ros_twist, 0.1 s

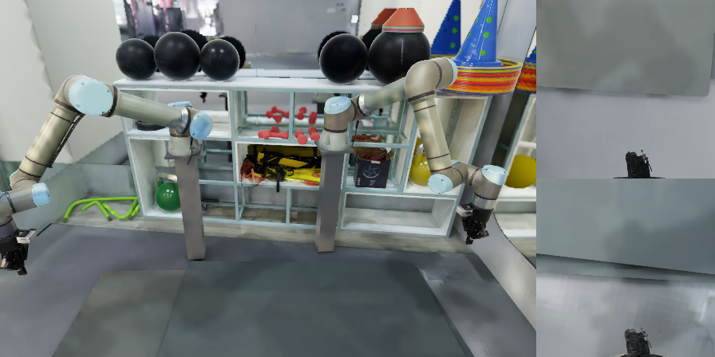R -508 -809 -468, 0 0 -100, 100 2 0, 0. L -539 885 -467, 0 0 -100, -100 0 0, 0. Camera -1486 89 349, 89 -8 -45, -9 -100 0

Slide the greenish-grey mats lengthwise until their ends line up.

right_twist: {linear: {x: -0.005, y: 0.006, z: 0.011}, angular: {x: 0.00, y: 0.00, z: 0.00}}
right_gripper: {position: 0.000}
left_twist: {linear: {x: -0.005, y: -0.005, z: 0.010}, angular: {x: 0.00, y: 0.00, z: 0.00}}
left_gripper: {position: 0.000}
